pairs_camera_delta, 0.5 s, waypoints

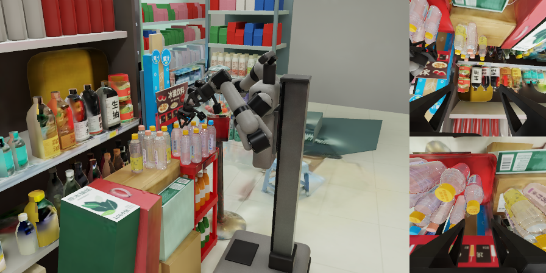R -112 -63 1959, -23 87 44, -45 31 -84, 51. L -61 -147 1607, -71 49 50, -37 34 -87, 89. Camera 846, 0 -94 -34

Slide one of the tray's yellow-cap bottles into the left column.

R: position x=+5 y=+15 z=+16 rotation rx=-0.1 ry=+0.2 rz=+0.1 grip=+1 | L: position x=+0 y=+0 z=+0
